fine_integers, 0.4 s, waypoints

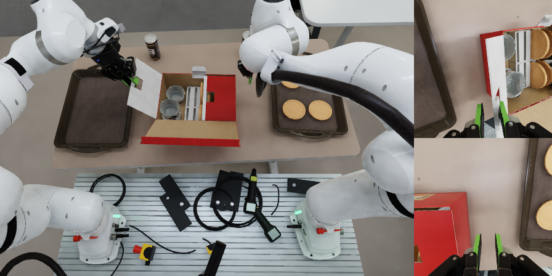R 438 -195 173, 0 0 -100, -9 -100 0, 25. L 418 238 220, -10 -39 -92, -7 -92 39, 25. Camera -151 -9 959, 42 0 -91, -4 -100 -1
43813,-19488,17299,31359,-1358,-51,2493,41827,23799,22028,27360,-1187,-1132,2532

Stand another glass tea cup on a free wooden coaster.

39491,-4915,16646,31363,-1202,-43,2421,41819,23807,22030,27354,-1195,-1126,2528
